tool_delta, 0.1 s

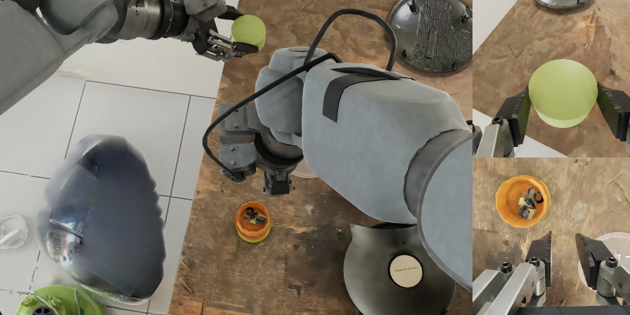R 51 875 263, -2 100 -1, -8 0 100, 25. L 19 853 507, 74 64 21, 28 0 -96, 55. Camera 960, 0 94 33, 100 0 0

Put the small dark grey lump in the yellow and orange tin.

R453549495499499501501 L500500500500500500489
